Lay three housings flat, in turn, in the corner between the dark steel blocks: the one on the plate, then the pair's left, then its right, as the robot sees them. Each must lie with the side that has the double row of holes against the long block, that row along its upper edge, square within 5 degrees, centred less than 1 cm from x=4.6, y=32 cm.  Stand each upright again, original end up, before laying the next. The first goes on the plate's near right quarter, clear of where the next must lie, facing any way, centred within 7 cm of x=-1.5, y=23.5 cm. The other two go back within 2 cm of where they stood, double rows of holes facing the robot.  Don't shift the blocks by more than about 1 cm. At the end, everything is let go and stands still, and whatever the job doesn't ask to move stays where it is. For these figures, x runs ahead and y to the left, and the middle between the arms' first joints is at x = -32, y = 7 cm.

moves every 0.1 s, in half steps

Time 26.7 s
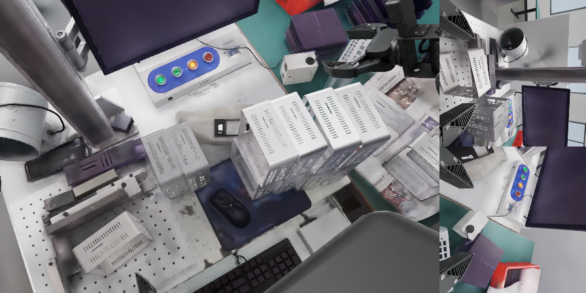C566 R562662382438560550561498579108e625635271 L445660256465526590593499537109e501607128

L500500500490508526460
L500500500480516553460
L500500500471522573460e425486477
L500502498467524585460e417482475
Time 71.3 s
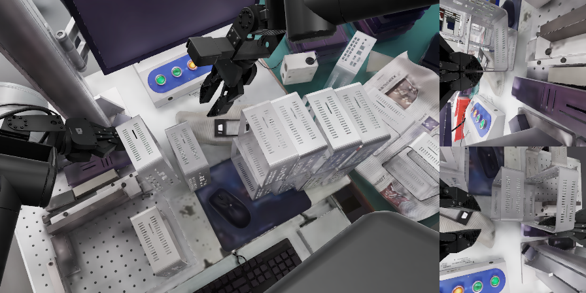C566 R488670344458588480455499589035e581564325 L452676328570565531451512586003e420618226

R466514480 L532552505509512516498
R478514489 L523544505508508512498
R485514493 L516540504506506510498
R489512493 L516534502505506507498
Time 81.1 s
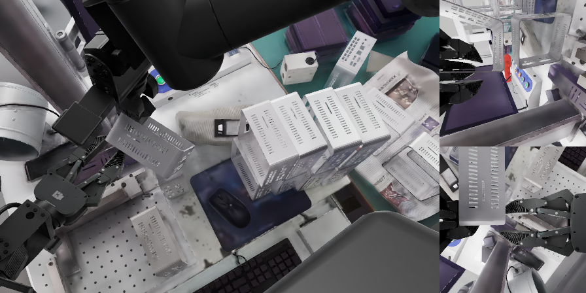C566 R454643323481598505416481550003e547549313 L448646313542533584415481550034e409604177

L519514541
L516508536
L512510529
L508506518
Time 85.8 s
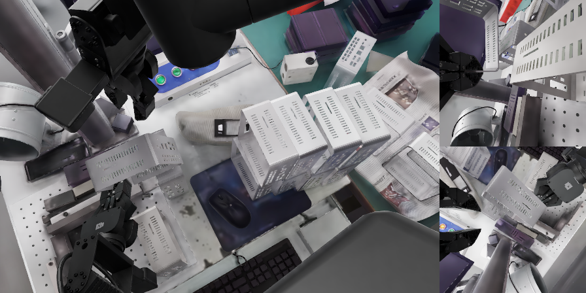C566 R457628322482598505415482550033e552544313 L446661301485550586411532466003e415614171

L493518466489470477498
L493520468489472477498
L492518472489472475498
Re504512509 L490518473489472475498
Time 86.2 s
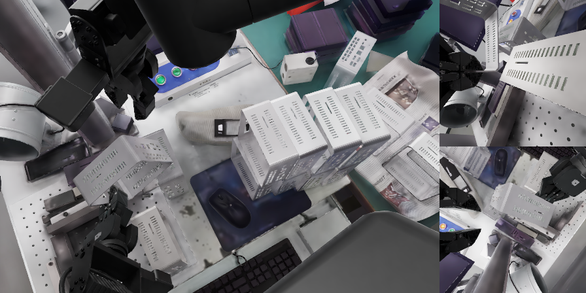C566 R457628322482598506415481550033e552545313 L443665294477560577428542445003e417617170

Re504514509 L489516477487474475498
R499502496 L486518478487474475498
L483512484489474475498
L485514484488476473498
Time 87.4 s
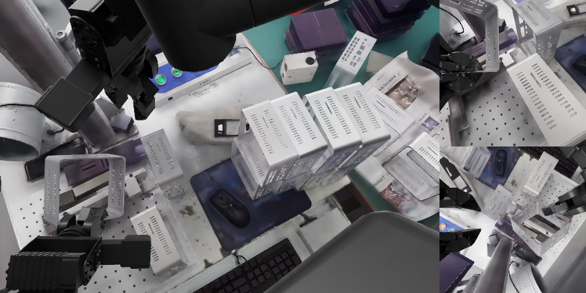C566 R457628322482598505415482550033e553548315 L435674283493590543497543410003e420622172

L491510477489480469498
L491510477492480470498
L496512470492480470498
L502512464493480468498
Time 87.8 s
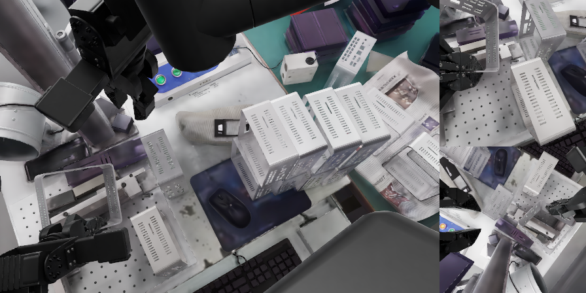C566 R457628322482598506415481550033e553548315 L436676278510592538520535409003e421621168

L507512459495484466498
L510514455496484464498
L517516453494486464498
L523518452496488462498
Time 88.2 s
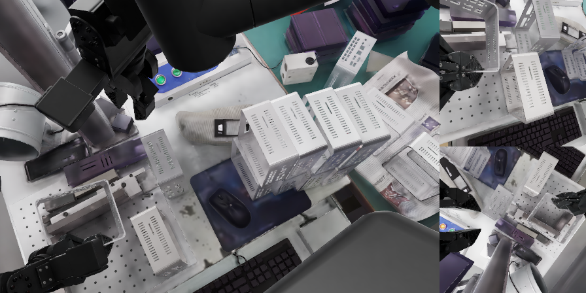C566 R457628322482598506415481550033e553548315 L440678269530588537537524410003e425620160

L525522452498492463498
Re503512507 L525526452496492462498
Re503512507 L522542464494492462498
L519554478494494462498
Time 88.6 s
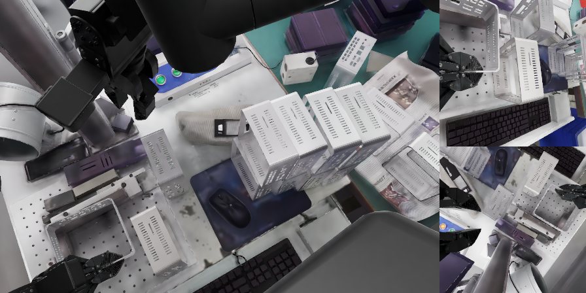C566 R457628322482598505415482550033e553549316 L446685261552577536547510412003e432624155

L510562494492496470498
L498562510493496478498
L492546517497498487498
L489532514499500494498
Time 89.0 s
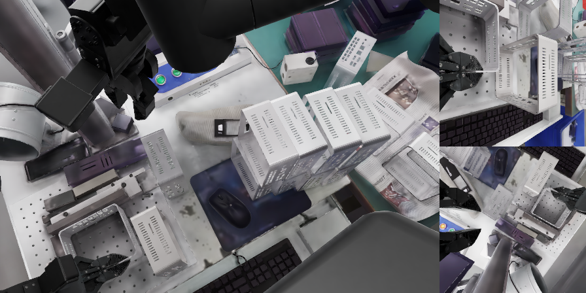C566 R457628322482598506415481550033e553549316 L445695262561571535549500413003e433630160

L492516508
L495510505
L500504502502500500532
L500502500500500500532
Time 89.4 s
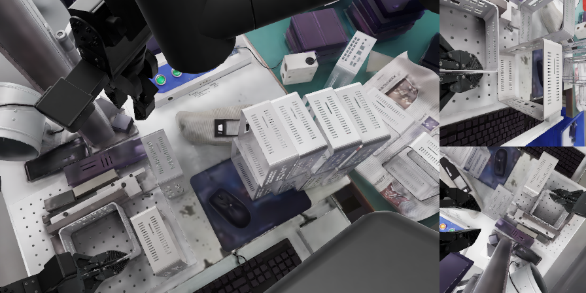C566 R457628322482598506415481550033e553550316 L444697263562571535549500413016e433631162

L500502498500500500526
L500502498500500500510
hold
hold
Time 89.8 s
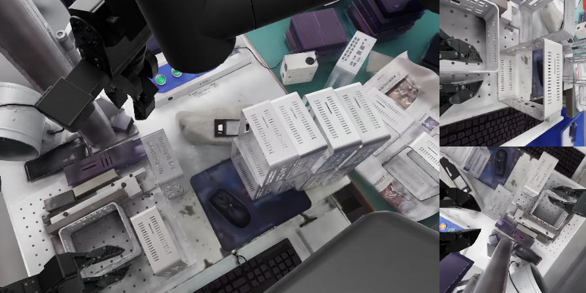C566 R457628322482598506415481550033e553550316 L444697263562571535549500413034e433631162

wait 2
L491490494
L480478489
L476472488
Re503510507 L480476489
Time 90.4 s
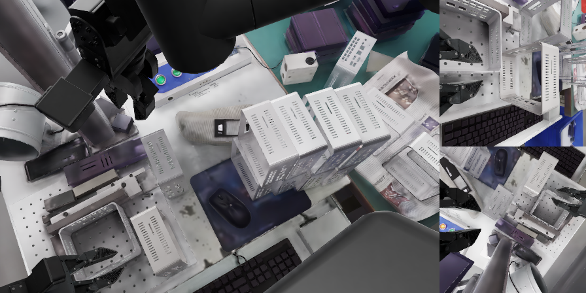C566 R457628322482598506415481550033e553550316 L441693261562571535550500413034e432629160

Re503512507 L484482490
L488484491
L493490494
L495492495
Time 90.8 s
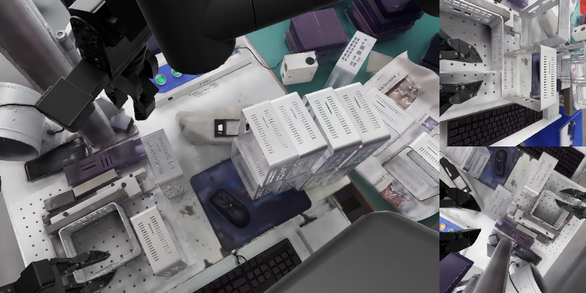C566 R457628322482598505415482550033e553551316 L439691260561571535550500413034e431627159

L493490494
L491488494
L491488494
L493490494
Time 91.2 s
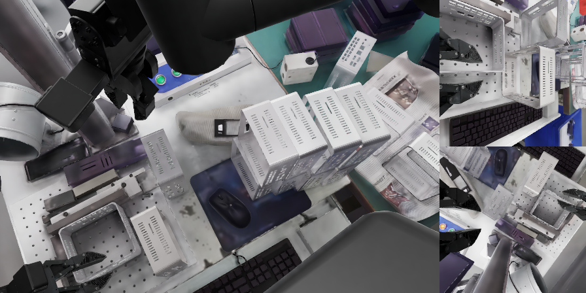C566 R457628322482598506415481550033e553551317 L437689259562571535550500413034e431626159

L497494497
hold
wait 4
L517516508
L533532516
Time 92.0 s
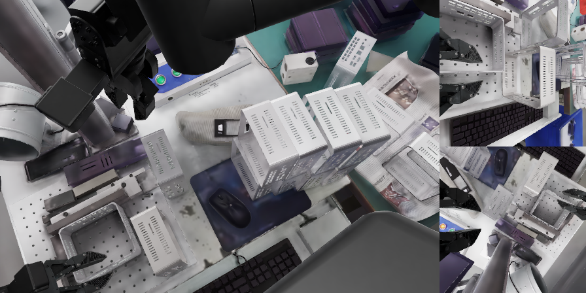C566 R457628322482598506415481550033e553551317 L438690259561571535549500413034e431627159

L539538519
L533532518
L518520512
L512514509
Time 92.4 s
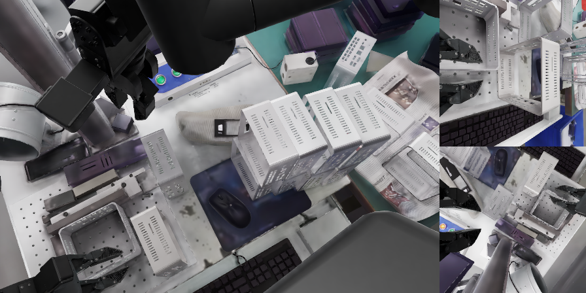C566 R457628322482598506415481550033e553551317 L444696262562571535549500413034e433630161

L508516508
L507512506500500500466
L502504502500500500466
L500500502500498500475
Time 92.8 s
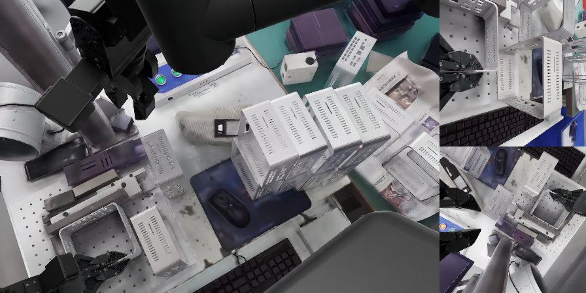C566 R457628322482598506415481550033e553551317 L445697263562571535549500413005e433631162

L500502502500498500494
hold
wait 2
L502492498
L507484497
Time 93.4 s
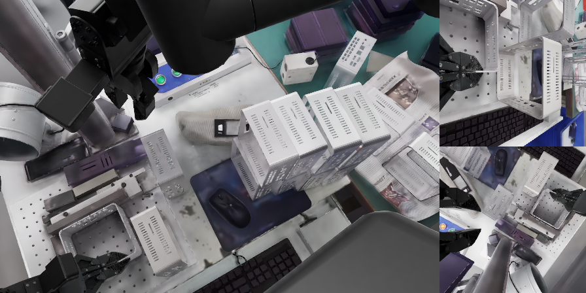C566 R457628322482598506415481550033e553551317 L445697263562571535550500413003e433631161

L511474496
L511470496
L507480497
L502492500
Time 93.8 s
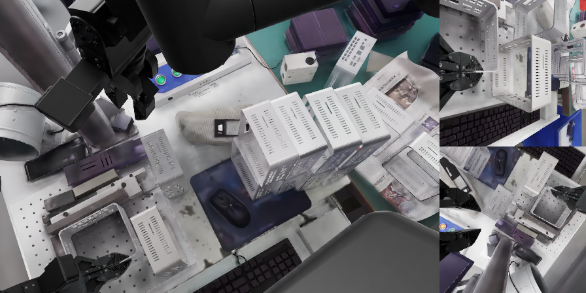C566 R457628322482598506415481550033e553551317 L447693262562571535550500413003e433629159

hold
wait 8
L500482492505504507498
L500466484511506515498
L493460478518510522498
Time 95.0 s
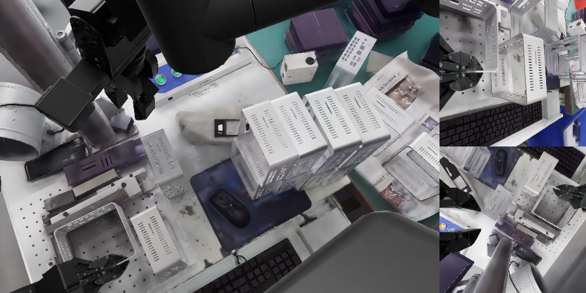C566 R457628322482598506415481550033e553551317 L447688261557573538547509412003e433626155

L487464477521514527498
L481468483522516530498
L482470490522516528498
L484472498522516528498
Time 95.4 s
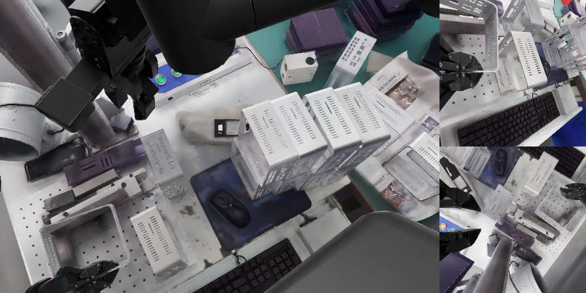C566 R457628322482598506415481550033e553551317 L443681259547577544532532411003e435621149

L485474505522516528498
L487474511522518528498
L488474516521518527498
L489476520521520525498
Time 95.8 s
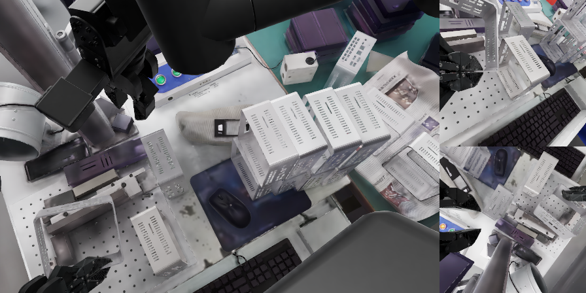C566 R457628322482598506415481550033e553551317 L441675261537578551512550414003e436620147

L490476524523520526498
L488478528522520528498
L491476529521520527498e482490508
L493476531521520527498e479490510
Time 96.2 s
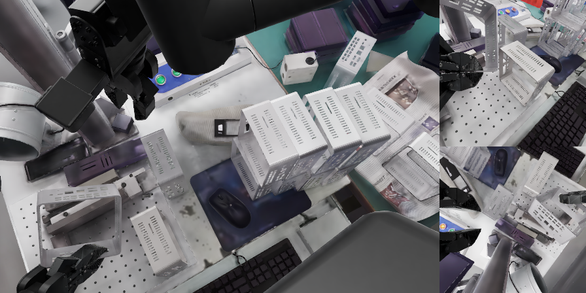C566 R457628322482598506415481550033e553551317 L439671267530576558488563424003e433618149

L495476532521522527498
L497478532521522525498
L499480533521522525498
L499482533521520527498
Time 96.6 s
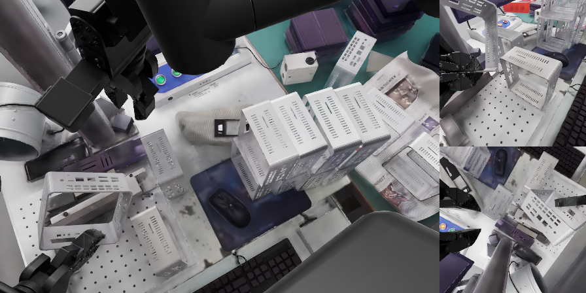C566 R457628322482598506415481550033e553551317 L438666274525572565464569438003e430618151

L499482533521520527498
L505480534521522525498
L504482536521522525498
L504482536521522525498
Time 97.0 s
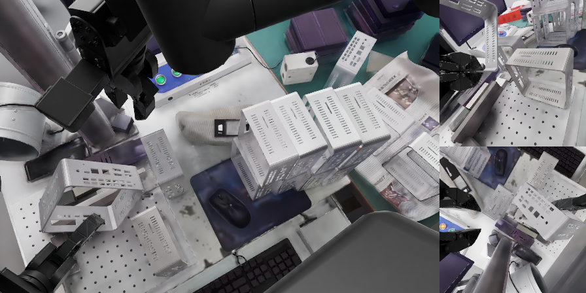C566 R457628322482598506415481550033e553551317 L438663281523566572442568456003e428619155

L506482536521522525498
L506482538521522527498
L508482539521522527498
L510480539521522525498
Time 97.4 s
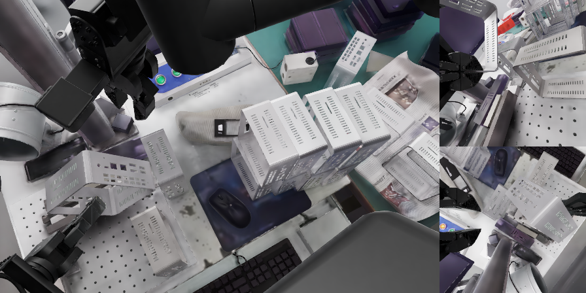C566 R457628322482598506415481550033e553551317 L439659289522559578423560476003e425620159

L512482538521522525498
L514484540519522525498
L516484540519522525498
L515482542521522525498
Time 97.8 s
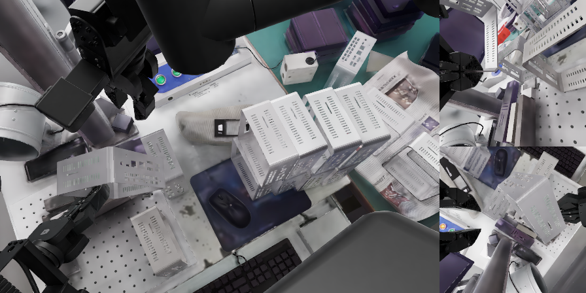C566 R457628322482598506415481550033e553551317 L441656297524552582411546498003e423621164

L515482542521522525498
L517484543521522525498
L519484543521522525498
L521486544519524525498
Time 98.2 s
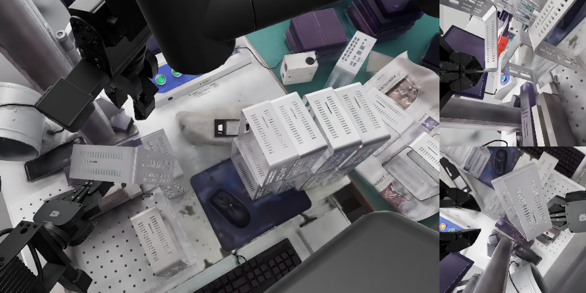C566 R457628322482598506415481550033e553551317 L444653305529545585405526519003e421622169

L519488543519524525498
L517488545521522525498
L519490543521522523498
L521494542519522523498
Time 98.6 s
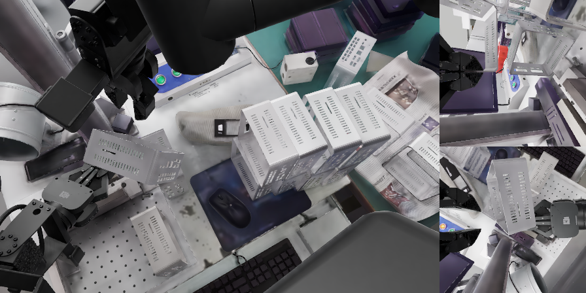C566 R457628322482598506415481550033e553551317 L448651314535538585407504537003e420624175

L519496541517520524498
L514496528511512515498
L513496523510510508498
L513500523510510510498
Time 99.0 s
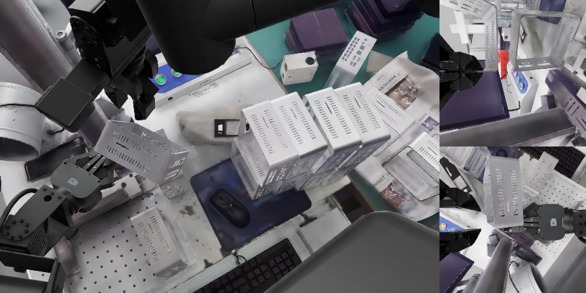C566 R457628322482598506415481550034e553551317 L451650319540535585412489546003e420626181

L512500521508508510498
L511498517506506508498
L507498514505504505498
L510500512
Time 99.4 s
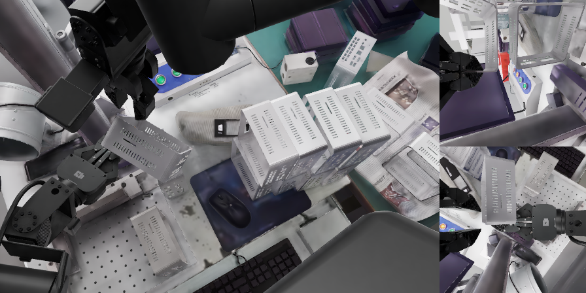C566 R457628322482598506415481550034e553551317 L452650322541534585414483548003e420628184

L510500512502504502498
L509502514
L507500514502502502498
L505500507
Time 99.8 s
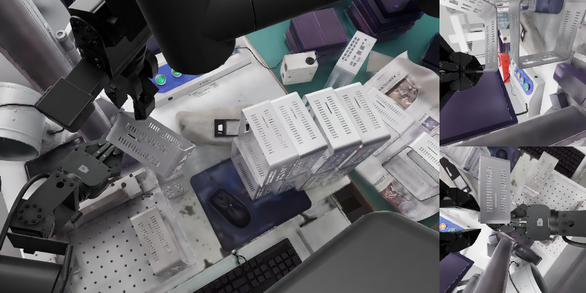C566 R457628322482598506415481550034e553551317 L454650325542534584415481550003e421629186

hold
hold
hold
R498518502
R495536505500502502500
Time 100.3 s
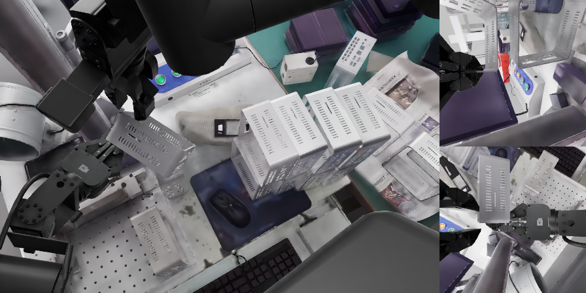C566 R457630322481598506416481550034e553552317 L454650325542534584416481550003e421629186

R495546503
R498542502
R496534499
R496522499
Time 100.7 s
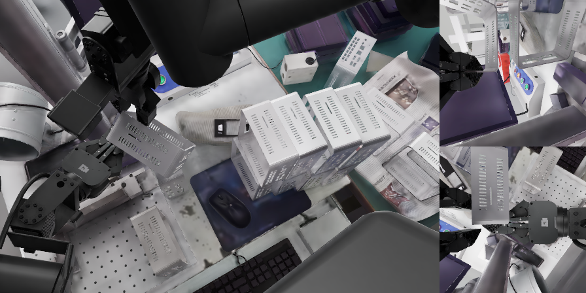C566 R456637323481598505416481551034e552556318 L454650325542534584416481550003e421629186

R496518499
R496516501
R496518499
R494518499
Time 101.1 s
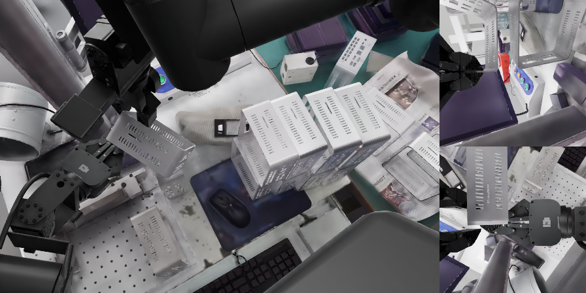C566 R456640323481598505416481551034e551558318 L454650325542534584416481550003e421629186

R497512497e497518505
R496512499e499518506
R497514497
R498508500498500500467
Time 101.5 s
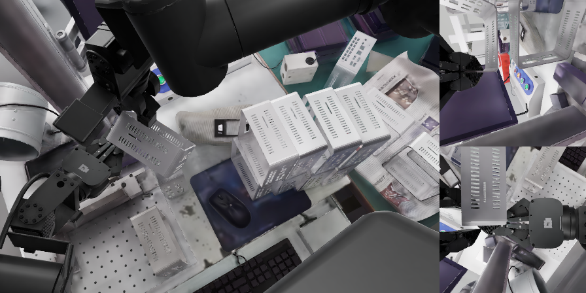C566 R455642323481598505416481551029e550560319 L454650325542534584416481550003e421629186

R498502500500500500467
R498502498500498500476
R498502498500498500495
hold
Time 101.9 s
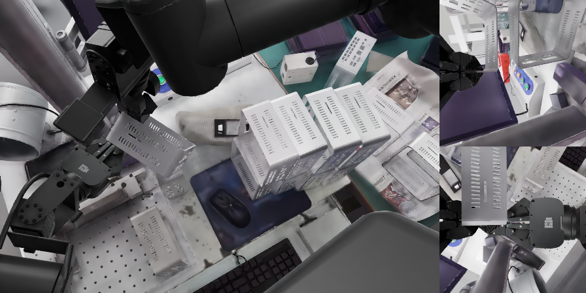C566 R455643323481598505416481551003e550561319 L454650325542534584416481550003e421629186

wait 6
L502500500502500500532
L502500500502500500532
L500506498498500500526
L498506498498500500510
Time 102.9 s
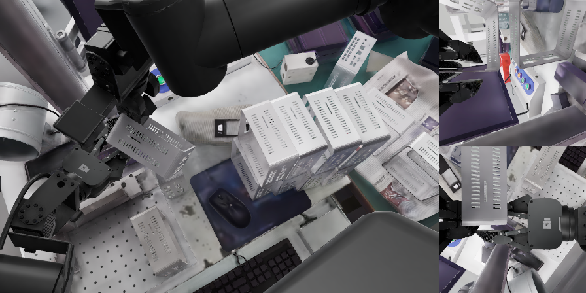C566 R455643323481598505415481550003e550561319 L454650325542533584416481550033e421629186

hold
hold
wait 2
L490494481
L480486461
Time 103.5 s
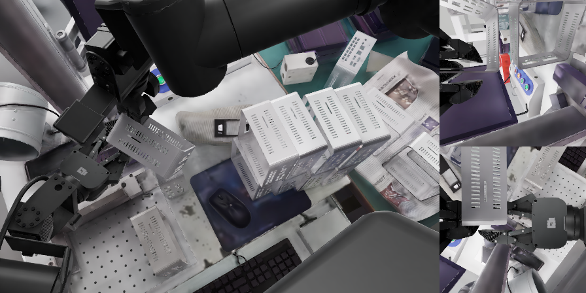C566 R455643323481598505416481550003e551561319 L453649322543533584416481550034e420627184

R511500513498502502498 L474478451
R521504525496502501498 L474480451
R538504541487504503498 L479484458
R549504548480506506498 L483488465
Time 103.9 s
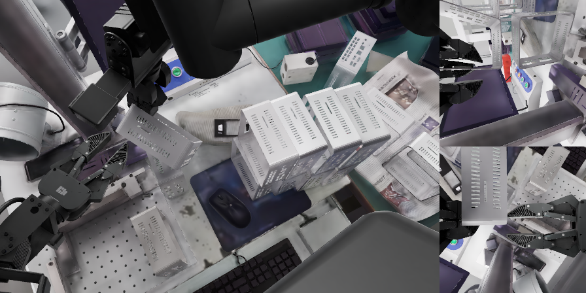C566 R460643328479598499416483552003e557562321 L448645313543533584416481550034e417620175

R536502539487508505498 L492492482
R536510533488512508498 L497496493
R542516532483516513498 L502496498
R537514535486516509498 L500496500
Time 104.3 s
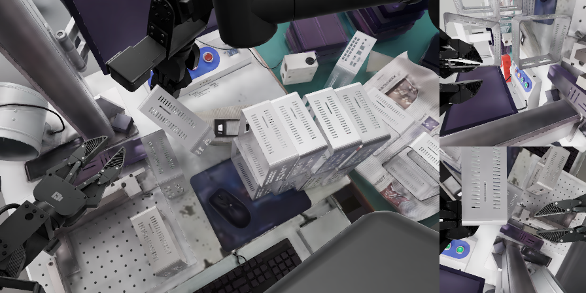C566 R469645336473596492423484562003e569566325 L448645312543534584416481550034e417618173

R531520527487518511498
R531528525486524517498
R540550530482530514498
R536560522480528514498
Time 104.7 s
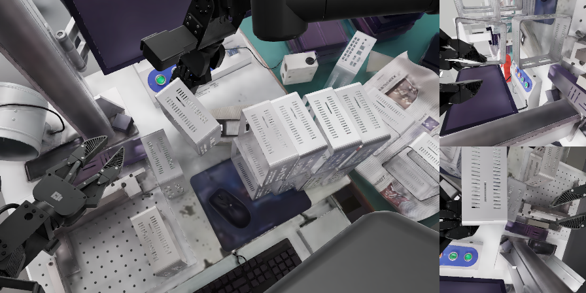C566 R475652342462591487437484576003e580573326 L448645312542534584416481550034e417618173

R523542509488516508498
R517546498485510501498
R511558488481510502498
R516570491480512500498
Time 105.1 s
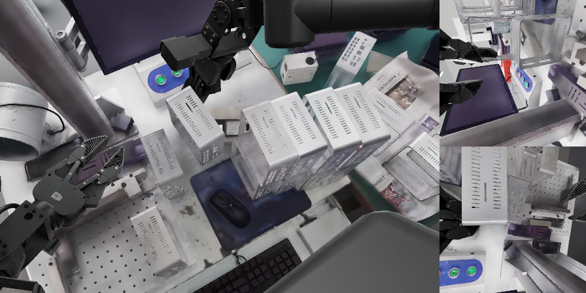C566 R479662341458589481444492583003e583580326 L448645312542533584416481550034e417618173

R516570483480510496498
R512568474481510494498
R507566467483508494498
R499566475489510493498
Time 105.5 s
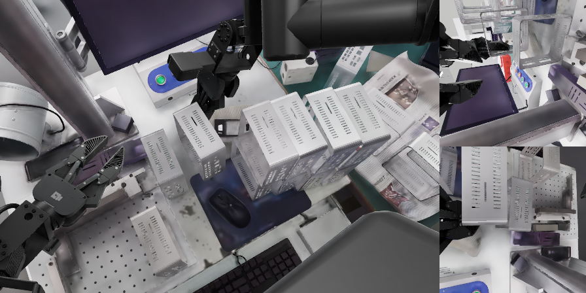C566 R481675337460588473451504587003e582586326 L448645312542533584416481550034e417618173

R491562484495512495498
R487548485497510497498
R484536496502506500498
R480526508507504504498
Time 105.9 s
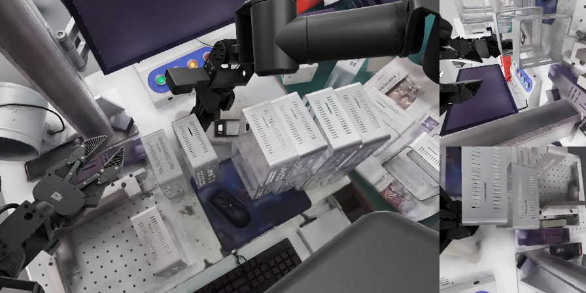C566 R479684337460588476457505590003e579591326 L448645312542533584416481550034e417618173

R480520508507502504498
R481516504505500503498
R487510503
R493510503
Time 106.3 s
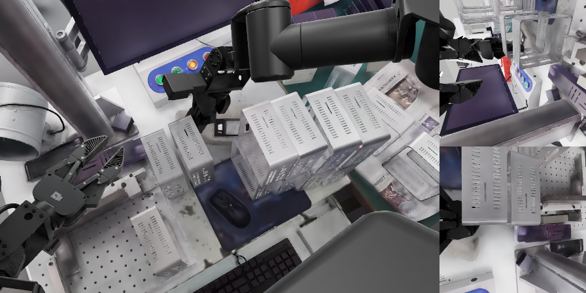C566 R477687338458589479457501590003e577593326 L448645312542533584416481550034e417618173

R494512501
R494516501502500502498
R494516499
R496514499
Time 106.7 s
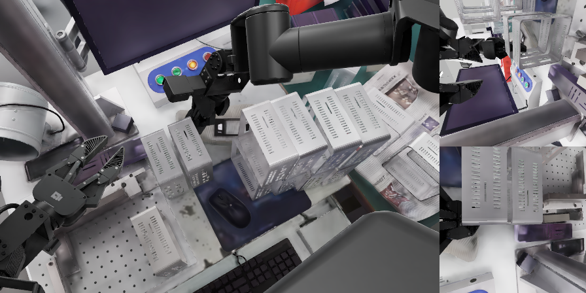C566 R476689338458588480457500590003e577594325 L448645312542533584416481550034e417618173

R496510499
R496506499
R496504499
R496502499
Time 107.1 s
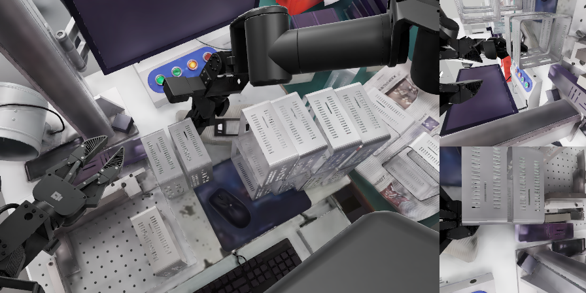C566 R476690338458588480457500590003e576595325 L448645312542533584416481550034e417618173

hold
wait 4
R500500498500500500532
R500500498500500500532
R500500498500500500526
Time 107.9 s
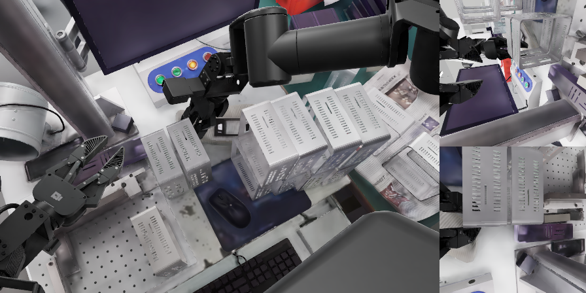C566 R476690338457588480457500590028e576595325 L448645312542533584416481550034e417618173

R502500500500500500510
hold
hold
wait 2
R507486504
